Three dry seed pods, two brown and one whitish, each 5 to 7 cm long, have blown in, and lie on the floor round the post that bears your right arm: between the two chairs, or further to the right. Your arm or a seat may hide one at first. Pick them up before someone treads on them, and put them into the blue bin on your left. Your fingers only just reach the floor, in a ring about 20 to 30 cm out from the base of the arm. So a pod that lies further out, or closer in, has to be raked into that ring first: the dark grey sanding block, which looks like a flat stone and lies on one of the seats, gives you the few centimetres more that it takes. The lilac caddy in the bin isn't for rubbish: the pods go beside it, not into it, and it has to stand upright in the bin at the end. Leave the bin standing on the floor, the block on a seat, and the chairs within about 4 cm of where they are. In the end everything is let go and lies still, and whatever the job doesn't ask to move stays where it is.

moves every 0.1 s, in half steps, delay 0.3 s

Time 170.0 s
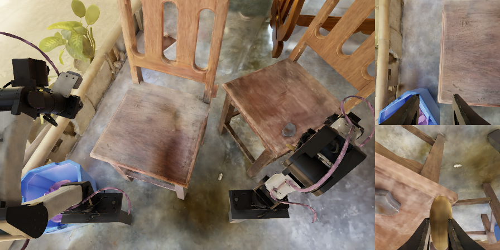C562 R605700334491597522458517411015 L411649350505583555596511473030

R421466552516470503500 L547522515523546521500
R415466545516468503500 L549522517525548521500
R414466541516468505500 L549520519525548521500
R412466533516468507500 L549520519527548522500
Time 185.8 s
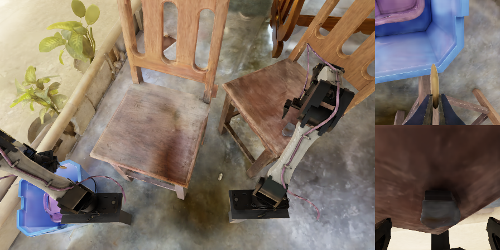C562 R612708364477594473587507451089 L349744326499598519476481595005

L525510481493496486500
L523510481493498488500
L523510481493498488500
L519510485493498490500
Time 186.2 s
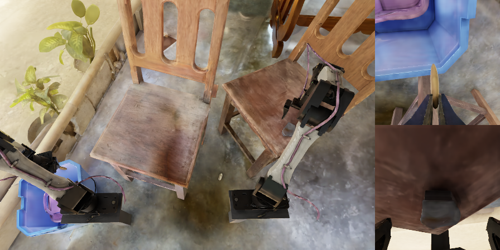C562 R612708364477594473587507451089 L349745325501598518473483595005

L513506489496498494500
L506502494
hold
hold
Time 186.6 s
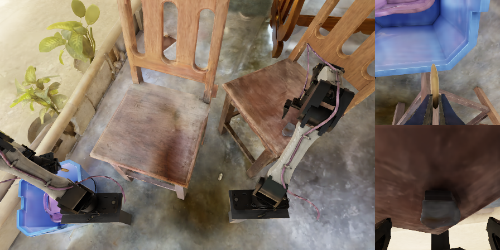C562 R612708364477594473587507451089 L352746323506599515471487595005

hold
R500502502504500496495 L498516496498500500500
R502504500510500495495 L496532492496500502500
R500506498515500491492 L495558486492500502500
R502498502521500487493 L489574483490502505500
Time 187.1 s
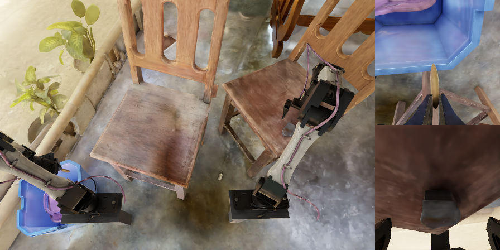C562 R613709364477594473587507451088 L352746323506599515471487595005

R502492502525500483500 L483582483488502505500
R500492498527500483500 L481582481488502507500
R498496494523500485500 L479582481488504507500
R498500494523498487500 L481582479488504507500
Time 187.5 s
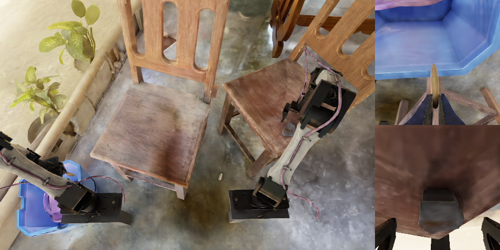C562 R611711361479595476587507451079 L355756321511599511470492595005

R500504498519498489500 L483584481488504507500
R500508498515498491500 L485586481490506507500
R504508504512498493500 L487584485492506506500
R504510504512498493500 L487582487492506506500
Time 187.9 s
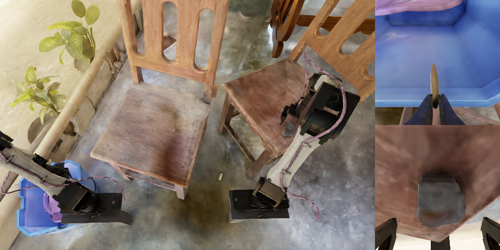C562 R608710357484597484587506452079 L355769318512599505469499595005

R504510504510498493500 L487578489494504506500
R506508504510498495500 L488578491496504506500
R506508506508498494500 L492578492496504506500
R504508504506498496500 L492578492496506506500
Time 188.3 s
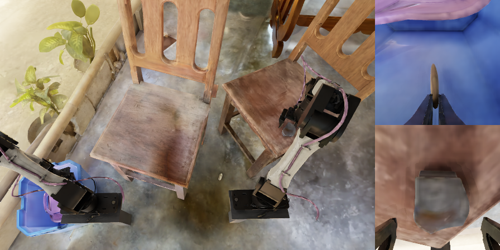C562 R607713355486598488587506452079 L355783316513599501470503595005

R504504502 L492574494496506504500
R504500504 L492570494496506504500
R506498504 L494560494498504504500
R504496504 L496554492496504504500
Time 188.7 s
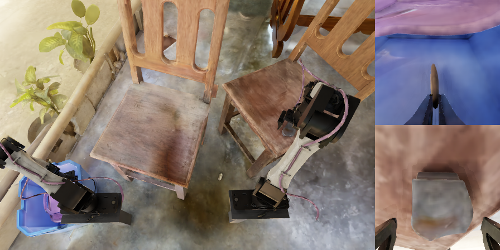C562 R607715355487599489587506452079 L355796315513599501470504595005

R504496504 L498550492496504504500
R504496504 L496548492496504504500
R504496502 L498534492496504504500
R504496502502500498495 L498528492496504502500
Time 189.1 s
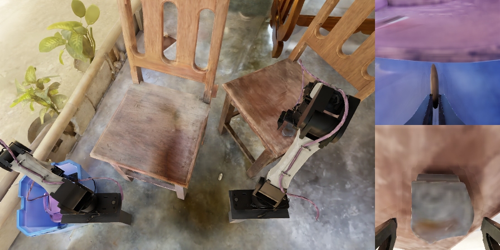C562 R607715355487599490587506452079 L355806315513599501470503595005

R502498500502500498495 L498526492496504502500
R502500500500500500492 L496522494496504504500
R502500500500500500492 L503522490496504502500
R502500500500500500492 L507520488496504500500
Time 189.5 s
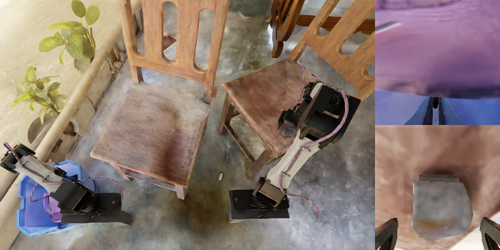C562 R607715355488599491588506453075 L354811315513599501470503595005

R502500500500500500492 L503520490496504502500
R502500500500500500492 L501520490496504502500
R502500500500500500492 L501520490496504502500
R500500500500500500492 L500520492496504502500
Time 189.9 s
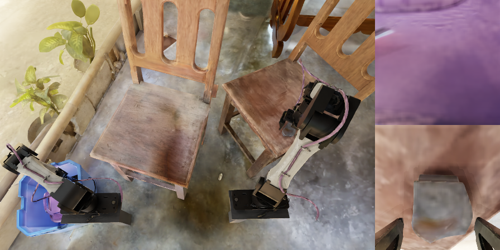C562 R607715355488599491588506453065 L354814316512599501470503595005

R500500500500500500492 L503514490496504500500
R500500500500500500492 L505510488494504500500
R500500500500500500492 L505506488494504500500
R500500500500500500492 L507504488494504500500
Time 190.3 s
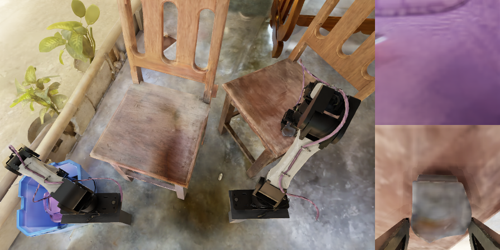C562 R608715355488599491588506453053 L353816316511599501470502595005

R500500500500500500495 L509504486494504500500
R500500500500500500495 L509504486494504500500
R500500500500500500506 L509504488496504500500
L509504490
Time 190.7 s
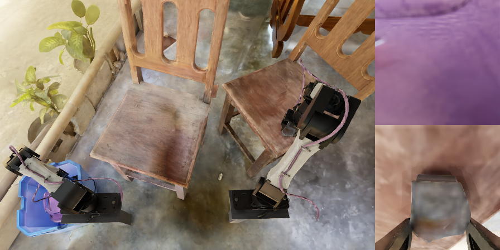C562 R608715355488599491588506453049 L353817316511599501470502595005

L506502494
L502500498
hold
hold
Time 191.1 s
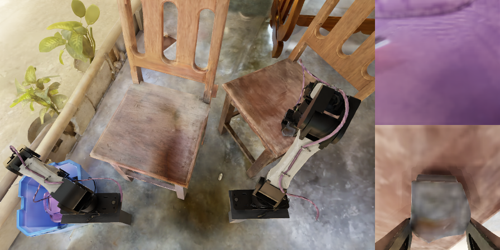C562 R608715355488599491588506453049 L353817315511599499471504596005

hold
L500500502500500500514
L500500502500500500509
L500500502500500500505
hold
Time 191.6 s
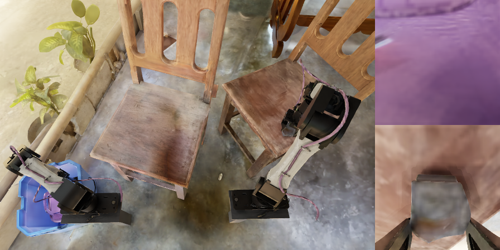C562 R608715355488599491588506453049 L354817315511599499472504596007

hold
hold
hold
hold
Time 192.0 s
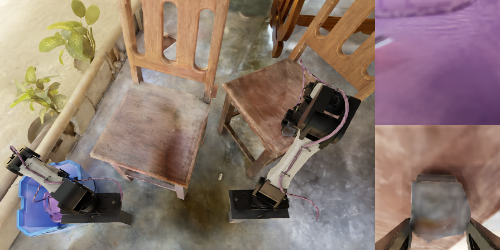C562 R608715355488599491588506453049 L354817315511599499472504596015

hold
R500482500
R500466500
R509444486500504500500 L496492502
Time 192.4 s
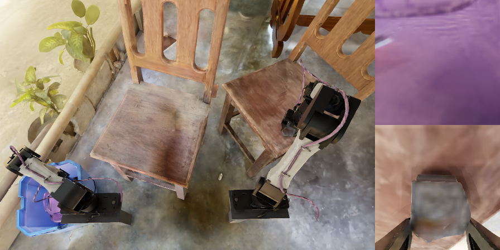C562 R608715355488599491588506453049 L354817315511599499472504596015

R520426473502506498500 L492484504
R529430450502510498500 L490476503
R532444434502512498500 L486466507
R531466420498512500500 L479452513
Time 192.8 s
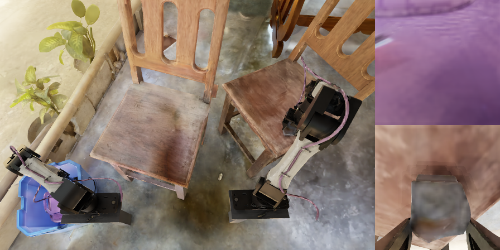C562 R608711354488599492588506452049 L354817314512599499472505596015

R525486411496512502500 L469440518
R519504409494512504500 L467436520504500506500
R519512411494510504500 L467436518504500506500
R517526419496508504500 L469434516504500506500
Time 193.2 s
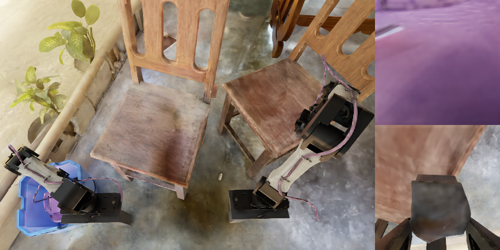C562 R616701344490599497583506444049 L355813313514599497472506596015

R518536425496506504500 L469432516504500504500
R516552435496504504500 L463420520504500506500
R515560443496504506500 L459410520504500506500
R513570451496502506500 L457400520506498508500
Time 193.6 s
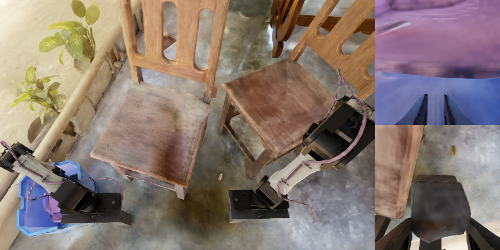C562 R619704329486599494577507437049 L354805314513599498472506596015

R511582455496502508500 L457398520505498510500
R504590456495500510500 L463398514505498510500
R502588460495498510500 L467400510505498512500
R502584466498498506500 L472398504505498512515
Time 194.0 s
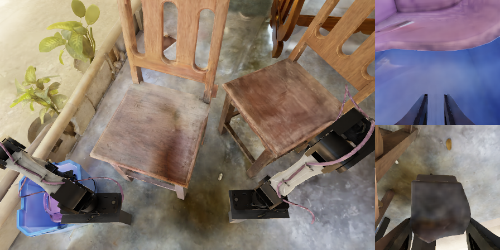C562 R621711321484599494575508434049 L351794316512599498472505596015

R502582468498498504500 L474398503505498514515
R498582470 L472396502505498516509
R498582470498496504500 L472398502505498518500
R496584472498496504500 L472398502505498518500
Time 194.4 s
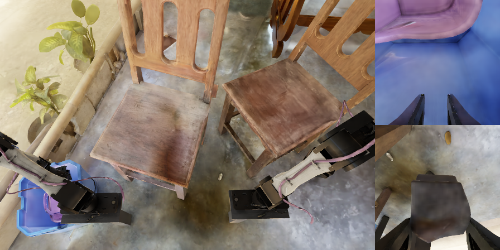C562 R622724314480598493573510433049 L349777317507600501471501596029

R496584472 L474398501505500518500
R494590472500494502500 L478424501503500514500
R491592473500494502500 L482450501501498510500
R489596475502492500500 L486476499502498508500
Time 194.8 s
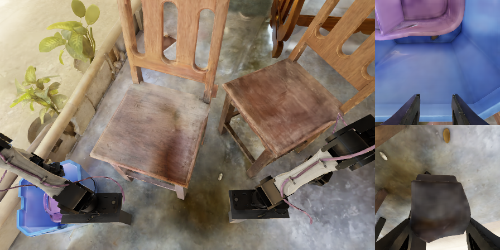C562 R622734310478597492573511433049 L347764317501600503471498596029

R489598475502492498500 L492486498
R489598477502492498500 L490486499
R491598477502492496500 L482484505504500506500
R491598477502492496500 L482484505504500508500
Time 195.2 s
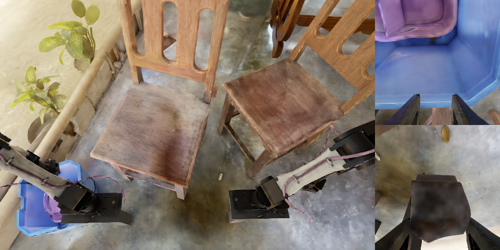C562 R620748306478597493575512435049 L347758317498600503471497596029

R489596477502492496500 L482484505504500508500
R489596477502492496500 L482486505504498506500
R487596477502492496500 L484490503502498506500
R491596479502492496500 L490496501
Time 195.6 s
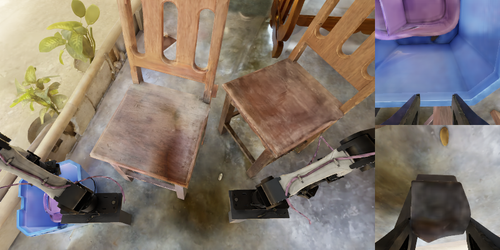C562 R619760303479598493576512436049 L347758317498600503471497596029

R493596482502492494500 L494498504
R493594482502492494500 L496498504
R487594479500492496500 L496498502
R483594479500492496500
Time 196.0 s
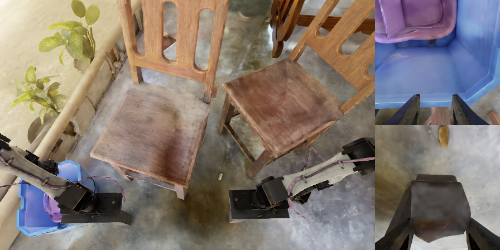C562 R618774299480598494578512439049 L345756317496600503471495596029

R481594477500492498500
R477592477500492498500
R475592477500492498500
R473592476500492498500
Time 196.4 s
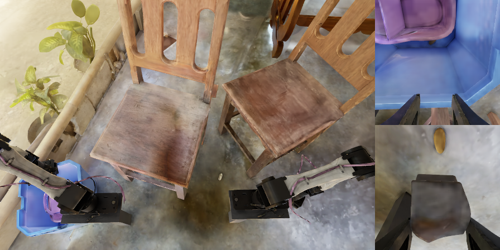C562 R618788297483598495580510441049 L345756317495600503471495596029

R471592478500492500500
R467592478500492500500
R465592478500492500500
R467562482498494502500
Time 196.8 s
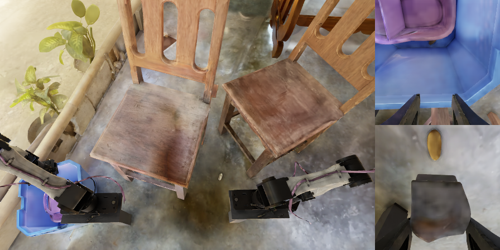C562 R618804293487599495582508444049 L345756317495600503471495596029

R467558484498494502500
R469554484498494504500
R467560484500494502500
R459544484500496506500
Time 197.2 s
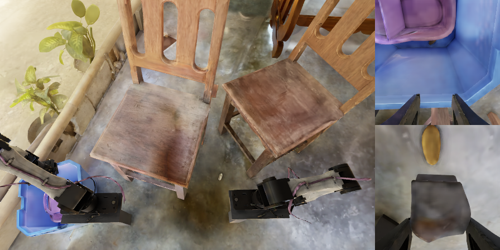C562 R616814291489599495584507446049 L345756317495600503471495596029

R453536485498496508500
R459534490498496508500
R463534490498496506500
R457532490498498508500
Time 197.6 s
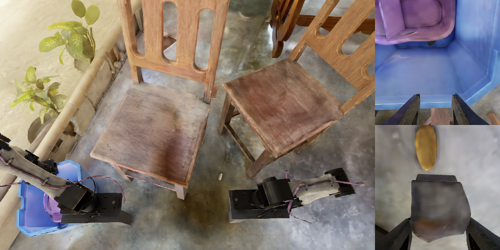C562 R616821290491599495585505448049 L344756317495600504471495596029

R453530487498498508500
R455530487498498508500
R455528489500498508500
R457528490500498508500
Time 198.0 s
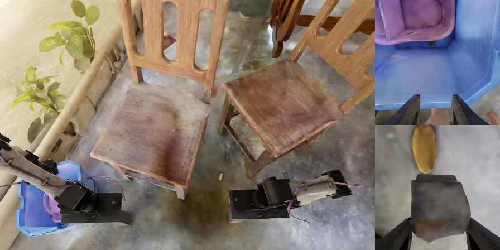C562 R617825289492600495586504449049 L344756317495600504471495596029

R458522492500500508500
R458516494500500508500
R458512494498500508500
R458512494498500508500
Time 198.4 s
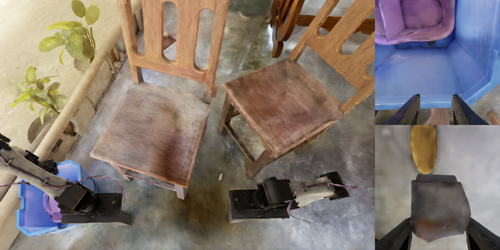C562 R616828289492600495586504449049 L344756317495600504471495596029

R458512494500500508500
R458512494500500508500
R460510496500500508500
R474504497
R490500499
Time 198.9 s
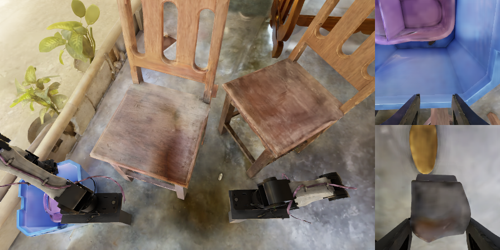C562 R615828288491599495586505449049 L344756317495600504471495596029

hold
hold
hold
R498512498
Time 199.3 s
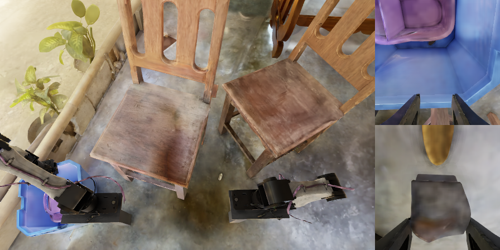C562 R611830288489599494586507449049 L344756317495600504471495596029

R498524496502502498500
R500526496
R496526496
R500524498
R506522500502500496500
R504520500
R500520500
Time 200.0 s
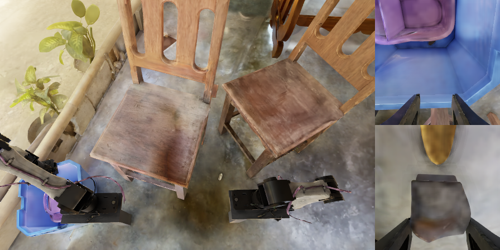C562 R611833287489599495585507448049 L344756317495600504471495596029

R502522502
R504520504
R502514502
R498508502
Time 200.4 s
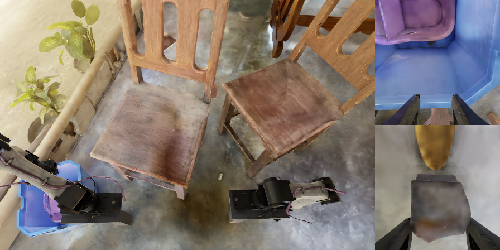C562 R611837286491599495585505448049 L344756317495600504471495596029

R496504502
R496504502
R496504502
R496504502
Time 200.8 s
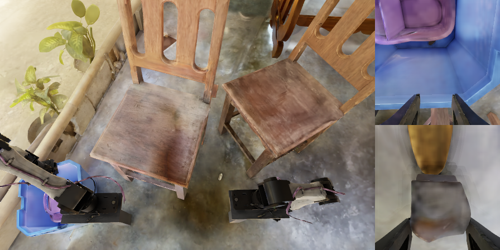C562 R612838286491599495585505448049 L344756317495600504471495596029

R498502502
R498502502
hold
hold
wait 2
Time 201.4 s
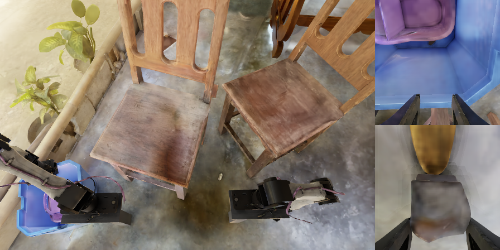C562 R611838286491599495585505448049 L344756317495600504471495596029

R500502504
R500504504
R500506504
R500506504
R500504504
hold
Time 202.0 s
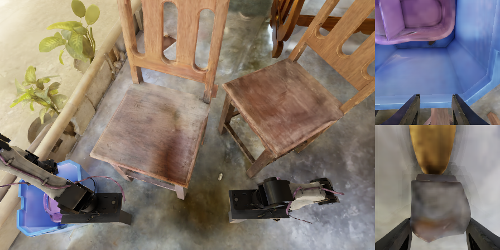C562 R611839287491599495585506448049 L344756317495600504471495596029

hold
hold
hold
hold
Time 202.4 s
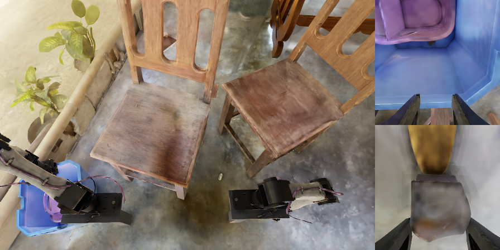C562 R611839287490599495585506448049 L344756317495600504471495596029

hold
hold
hold
hold
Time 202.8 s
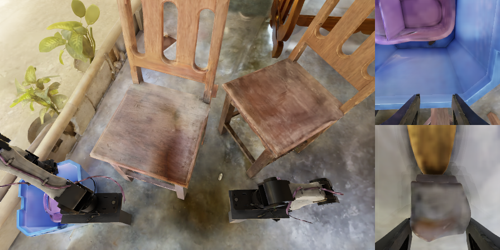C562 R611839287490599495585506448049 L344756317495600504471495596029

hold
R500500502
R498500500
hold
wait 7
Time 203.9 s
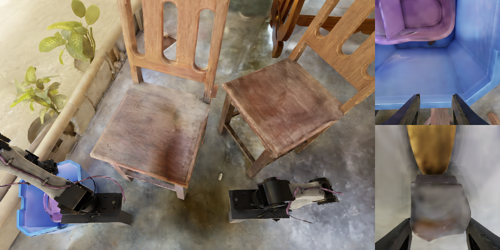C562 R611839287491599495585505448049 L344756317495600504471495596029

hold
R498498496
R498498496
R498498494
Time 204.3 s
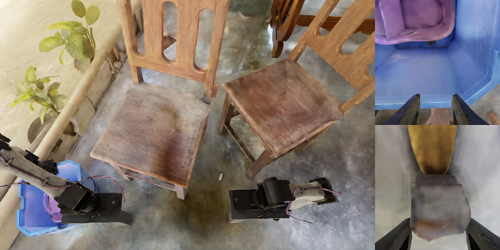C562 R611839287491600496585506448049 L344756317495600504471495596029

R500498494
R502500494
R502500494
R502498494
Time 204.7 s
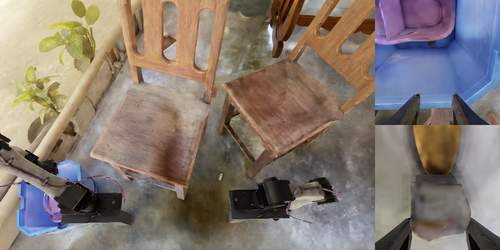C562 R611839288490599497585507449049 L344756317495600504471495596029

R500500494
R500500494
R498500494
R498500494
R498500496
R498500496
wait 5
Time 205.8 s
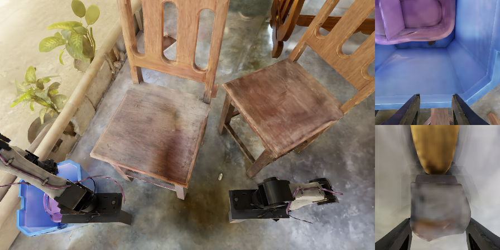C562 R611839287490599496585506448049 L344756317495600504471495596029

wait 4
R500500500498500502500
R500500500496500504500
R500500500496500506500
R500500500494500506500
R500500500496502504500
hold
